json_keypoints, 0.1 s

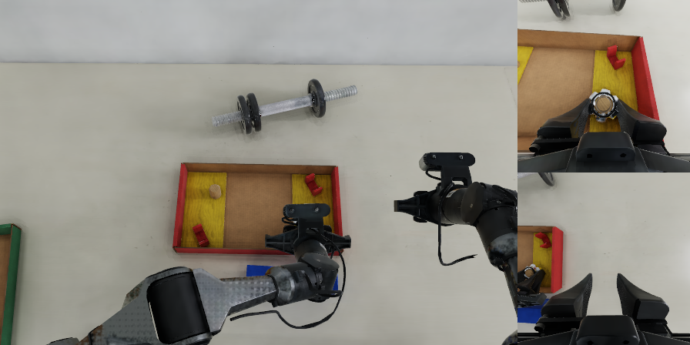R 305 -324 136, 34 1 -94, 1 -100 -1, 41. L 290 -102 30, 61 0 -79, 1 -100 1, 46. Camera 11 0 909, 42 0 -91, 2 -100 1
{"right": {"points": [264.3, -325.5, 249.4, 304.3, -293.1, 136.8, 305.0, -354.5, 136.1]}, "left": {"points": [216.2, -101.8, 124.7, 290.2, -135.2, 30.4, 289.8, -69.6, 29.7]}}

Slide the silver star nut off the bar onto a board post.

{"right": {"points": [264.2, -325.5, 249.3, 304.3, -292.5, 136.7, 305.0, -355.0, 136.0]}, "left": {"points": [217.2, -100.4, 121.3, 291.1, -110.4, 26.7, 290.9, -90.4, 26.5]}}
